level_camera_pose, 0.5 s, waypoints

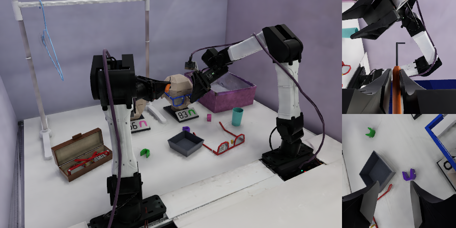R 95 468 971, -82 47 -31, 0 55 84, 44. L -18 363 872, 68 -4 73, -4 -100 -2, 12. Camera 610, 0 49 87, 100 -1 0
R524617493418547469500555584044 L496591468568496573496400498012

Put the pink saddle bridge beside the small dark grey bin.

R548635507431572508513502599044 L496591468568496573496400498000
